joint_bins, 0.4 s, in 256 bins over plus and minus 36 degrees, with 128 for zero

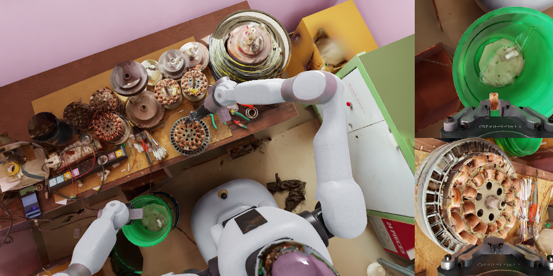R joints 27 70 -109 78 -17 25 4, 513 29 497, 6 65 -76, -2 76 65, 0. L joints -19 -16 114 -101 3 11 38, 261 429 361, -5 3 -100, -93 37 6, 13. Camera 231 59 1735, 14 -7 -99, -44 -90 0

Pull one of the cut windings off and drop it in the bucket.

128 128 128 128 128 128 128 0 129 135 137 127 133 128 122 0
